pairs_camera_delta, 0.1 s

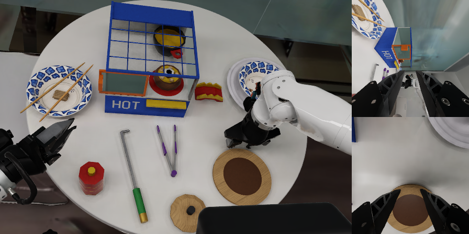R 181 84 971, -20 46 87, 97 -1 23, 45. L -225 19 741, 62 -59 51, 19 -52 -83, 24. Camera 856, 19 -52 -83

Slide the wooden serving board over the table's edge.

R: position x=-3 y=-8 z=+20 rotation rx=-1.6 ry=+0.2 rz=-0.5 grip=+1 | L: position x=+0 y=+0 z=+0 grip=-1
